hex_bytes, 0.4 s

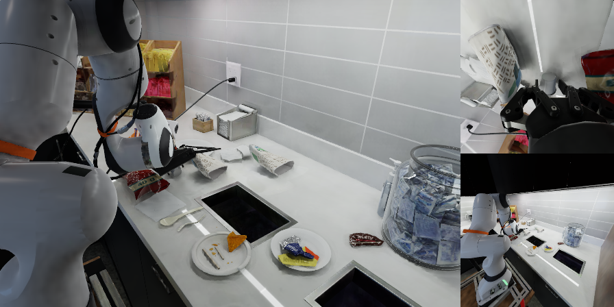R -208 546 983, 9 84 53, -86 33 -39, 56. Camera 574, 0 44 90, 100 0 0

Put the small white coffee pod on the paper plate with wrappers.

7ED80383580E80B7FBD0E
